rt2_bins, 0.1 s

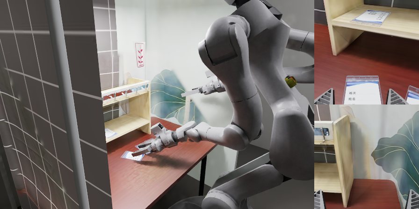R 329 -267 312, 92 -2 -40, -3 -100 -1, 119. L 449 75 45, 83 24 -50, 28 -96 0, 74. Camera -203 809 668, 54 -77 -34, -82 -58 0

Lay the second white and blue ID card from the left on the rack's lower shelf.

0 128 128 128 128 128 128 3 127 128 126 128 128 128 99
